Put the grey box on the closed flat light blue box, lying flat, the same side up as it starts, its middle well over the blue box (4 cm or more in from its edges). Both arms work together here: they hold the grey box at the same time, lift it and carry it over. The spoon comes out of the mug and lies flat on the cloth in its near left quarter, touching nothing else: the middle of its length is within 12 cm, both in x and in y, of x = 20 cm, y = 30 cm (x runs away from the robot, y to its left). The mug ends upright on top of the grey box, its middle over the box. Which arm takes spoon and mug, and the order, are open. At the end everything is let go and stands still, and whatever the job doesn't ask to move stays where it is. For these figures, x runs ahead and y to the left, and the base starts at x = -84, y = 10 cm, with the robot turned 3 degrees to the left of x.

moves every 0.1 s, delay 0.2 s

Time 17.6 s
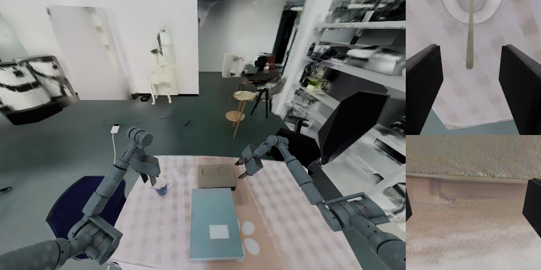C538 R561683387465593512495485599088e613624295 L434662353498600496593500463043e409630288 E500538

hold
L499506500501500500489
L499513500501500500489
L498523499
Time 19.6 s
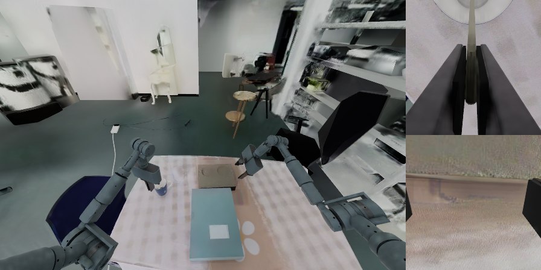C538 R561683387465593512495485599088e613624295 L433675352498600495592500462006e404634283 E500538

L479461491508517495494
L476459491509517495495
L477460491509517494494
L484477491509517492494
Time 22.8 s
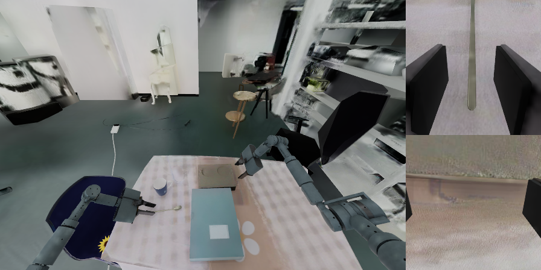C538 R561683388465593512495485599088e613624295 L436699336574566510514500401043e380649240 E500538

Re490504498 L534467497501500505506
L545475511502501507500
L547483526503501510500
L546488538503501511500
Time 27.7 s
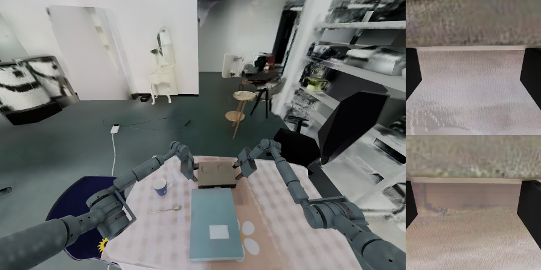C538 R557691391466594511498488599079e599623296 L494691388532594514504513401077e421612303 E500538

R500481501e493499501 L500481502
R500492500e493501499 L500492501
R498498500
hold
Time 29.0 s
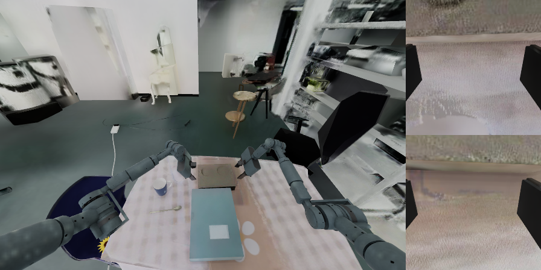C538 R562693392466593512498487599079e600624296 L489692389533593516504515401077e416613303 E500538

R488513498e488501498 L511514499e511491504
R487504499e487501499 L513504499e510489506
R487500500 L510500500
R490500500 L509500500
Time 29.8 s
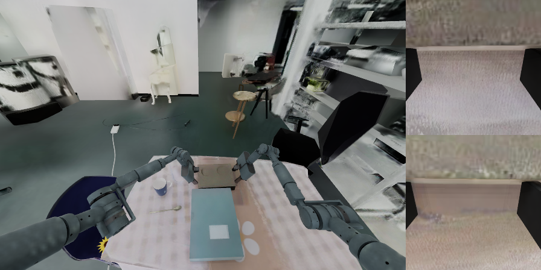C538 R557701391467594511498487599079e595624296 L493702389532594515505514401077e422610304 E500538

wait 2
R498495500 L501494500
R498489500 L502488500
R498486500 L502487499
R498486500 L502486500
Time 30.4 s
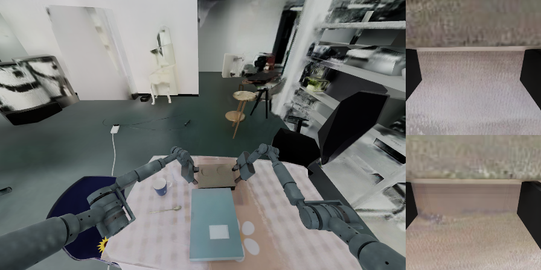C538 R557701391467594511498488599079e595624296 L493701388531594514505514401077e422610304 E500538

R499492500 L501491501
R499498500 L502497501
L502499500
L502499500
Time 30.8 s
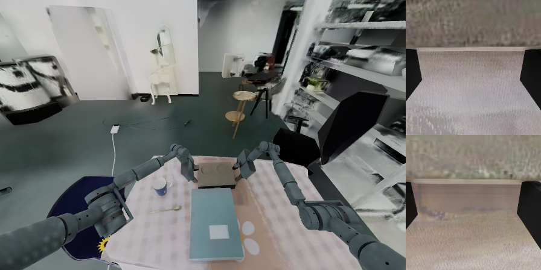C538 R557697391467594511498487599079e595624295 L493698389531594515505514401077e420610304 E500538

L502499500
hold
R498499501 L502499499
L502499500
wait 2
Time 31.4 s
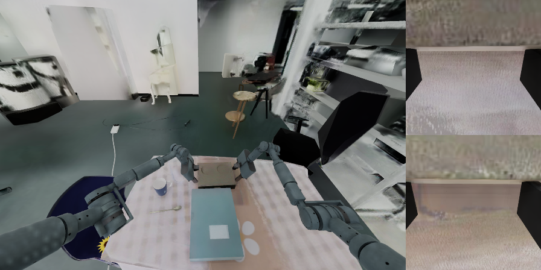C538 R557697391467594511498488599079e595624295 L493698388531594515505514401077e420610304 E500538

L502499500
hold
L502499500
R499491500 L502491500
R499483500 L502483499
R499473500 L502472500
R498465500 L502464501
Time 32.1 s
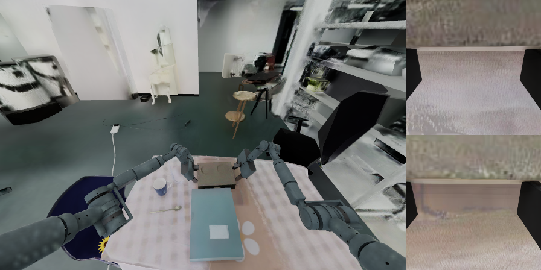C538 R557695391467594511498488599079e595624296 L493696388531594514505513401077e420610305 E500538

R498467497 L501466498
R498473494 L501472493
R496486477 L499486476
R494497461e494530468 L497497461
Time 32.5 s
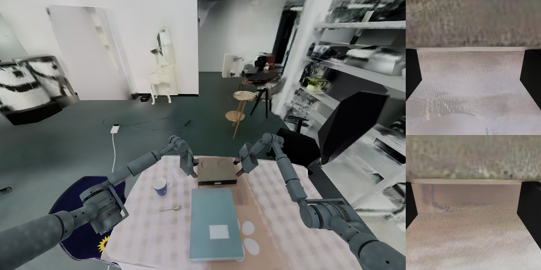C538 R557682390467594511498488599079e595624295 L492682388531594515505514401077e415610305 E500538

R493503451e494535460 L495503451
R491502448 L495502448
R492502447 L494502446
R492502447 L495502446
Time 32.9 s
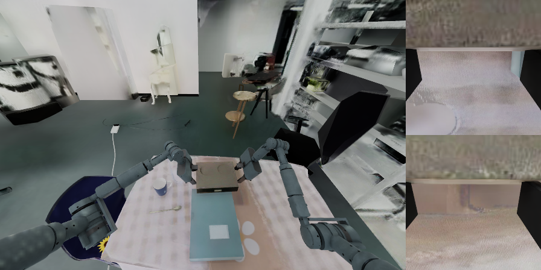C538 R555679374467594512499487599079e594635283 L491680372531594515505514401077e406620298 E500538

R492502447 L495502447e489532466
R492502447 L495501446e494532463
R492502447 L497501445
R492502447 L496503445
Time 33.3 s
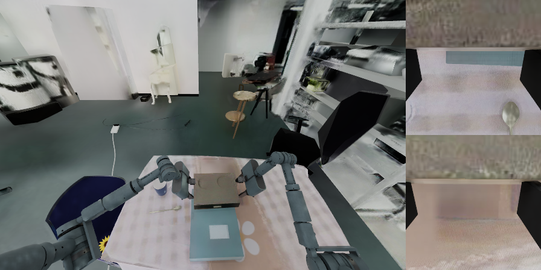C538 R553680352467594512499487599079e594645266 L488680350531594516505515401077e398632286 E500538

R493505456 L496505455e498523465
R494508464 L497507464e503522465
R497512480 L500512479
R499516494e508503488 L501516493
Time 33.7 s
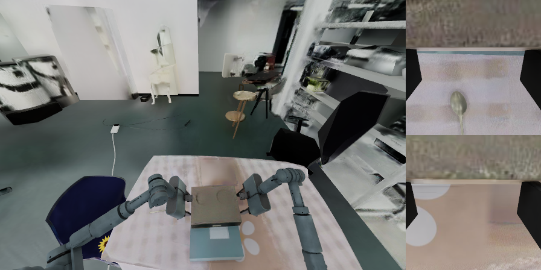C538 R551681332467594511499488599079e595651250 L486682330530594516505515401077e395641273 E500538

R499513499e508502493 L500513499e506508486
R500510499 L500509499e509509485
R500505499 L502504499
L501501498
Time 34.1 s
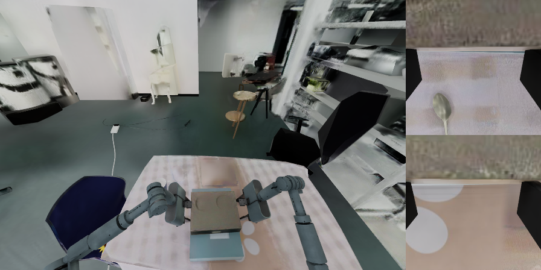C538 R550687329467594512499487599079e597653245 L486687327531594516505515401077e396645266 E500538

hold
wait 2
R507499500 L493499500
R516498500 L485498500
R528491501 L474495506500500500466
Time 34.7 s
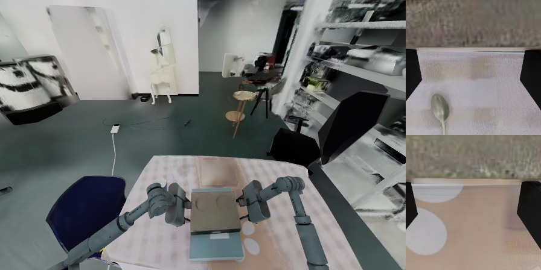C538 R551687329466593512498487599079e598653244 L486688326532594516505515401077e396646264 E500538

R537485501 L466494513499500501466e483496501
R545477502 L457491527499500502482e481491510
R551470503 L451489538500500503500
R539476504 L448487543500500504500
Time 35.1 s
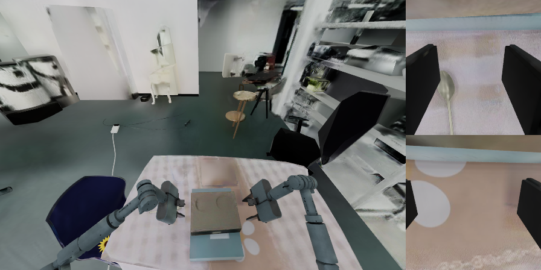C538 R562683328465593510497488599079e604652245 L476685329533594514504513401047e390644264 E500538

R525485503 L448487542499501504500
R511493501 L451487541
R503498501 L452488540500500503500
L466492528
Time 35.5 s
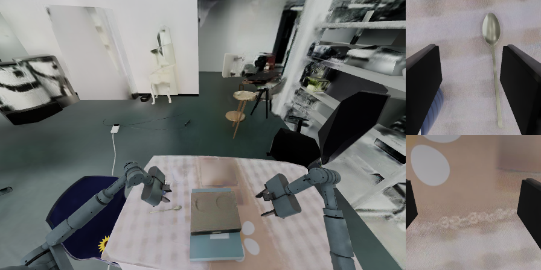C538 R576674329465593511498488599079e611651249 L455680346528595513501513401045e381637273 E500538

L479493518
L490497508
L497500502
hold
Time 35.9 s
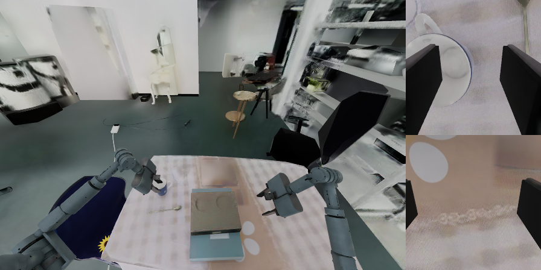C538 R577674329466593511498487599079e612651249 L442677356526596512501513401045e375631278 E500538

hold
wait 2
L500507501500500501491
L499515502500500501491
L498523502
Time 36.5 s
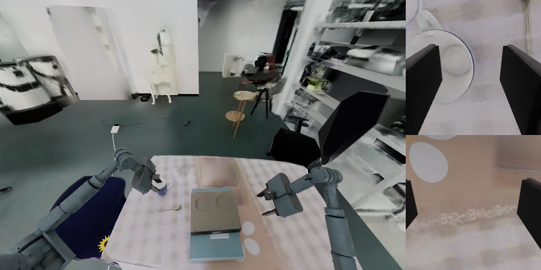C538 R577674329466593511498487599079e612651249 L442677356526596512501512401042e375631278 E500538

L498529502
L498525502
L499519502
L499510501500500500463
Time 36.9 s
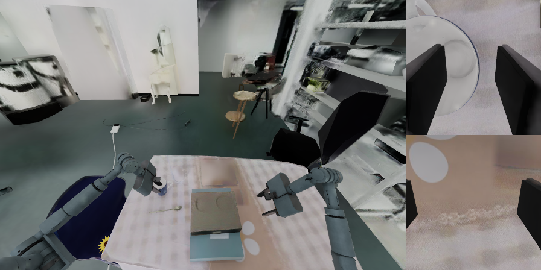C538 R577674329466593511498487599079e612651249 L441686358525596513501513401037e375633276 E500538

L500503499500500500463
L500501499500500500480
L500500500500500500494
L500500500500500500494
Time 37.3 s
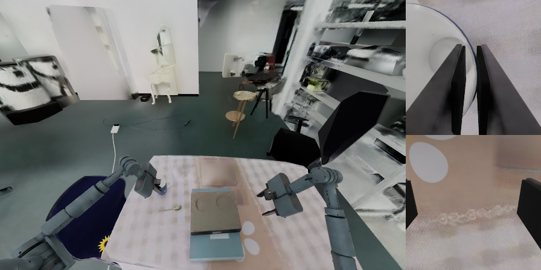C538 R577674329466593511498487599079e612651249 L440691358525596512501512401007e376633275 E500538

L500500500500500500494
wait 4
L501492500
L502484499
L515473493
L528466487
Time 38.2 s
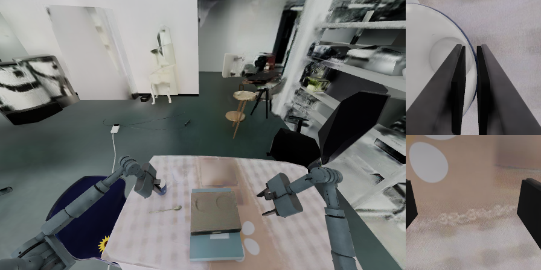C538 R577674329466593511498487599079e612651249 L440690358524596512502512401007e376633276 E500538

L539461482
L544460480
L544460479
L546459478
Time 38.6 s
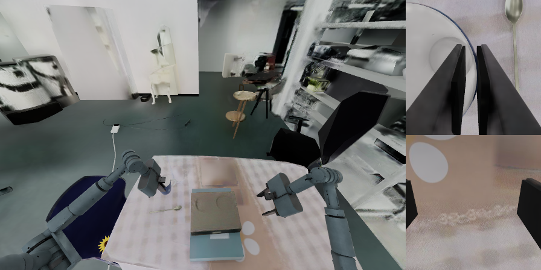C538 R577674329466593511498487599079e612651249 L452676351524596511502511401007e382633280 E500538

L549463477
L551467476
L555479474
L557488473
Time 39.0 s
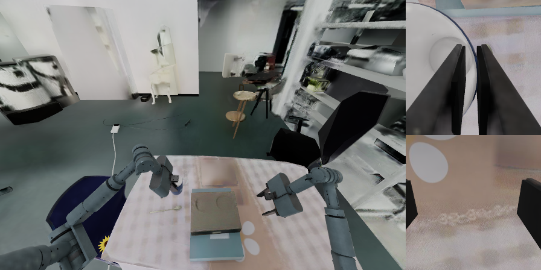C538 R577674329466593511498487599079e612651249 L472660341524596511502511401007e396632286 E500538

L558497471
L558502470
L557504470
L557503470
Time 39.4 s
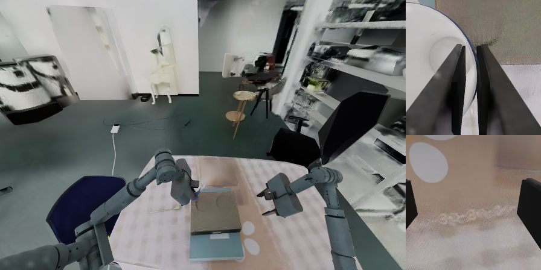C538 R577674329466593511498487599079e612651249 L495656331524596512502512401007e414631287 E500538

L547505476
L536507481
L519512490
L506515497e503508489
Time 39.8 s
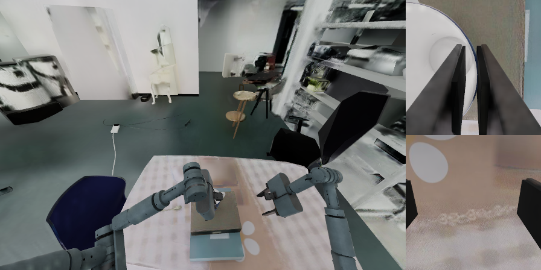C538 R577674329466593511498487599079e612651249 L517658320525596512501512401007e429631284 E500538

L500514499e500509489
L500510499
L500505500
hold
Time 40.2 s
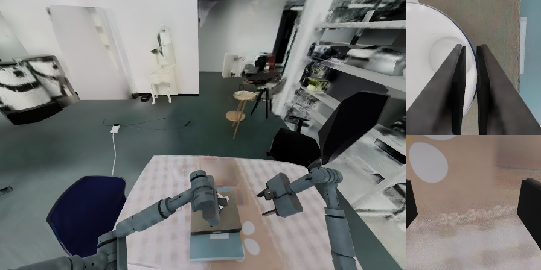C538 R577674329466593511498487599079e612651249 L520664318524596512501512401007e432633281 E500538

hold
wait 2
L499500500500500500524
L500500500500500500524
L500500500500500500513
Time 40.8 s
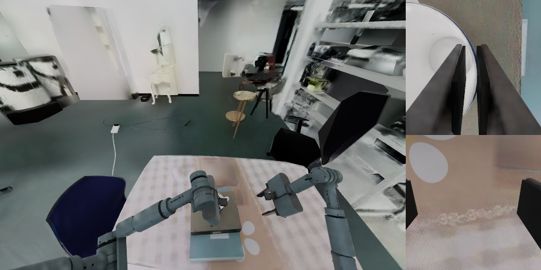C538 R577674329466593511498487599079e612651249 L520664318525596512501512401012e432634281 E500538

hold
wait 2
L500490499500500500506
L500481498500500500506
L499469497
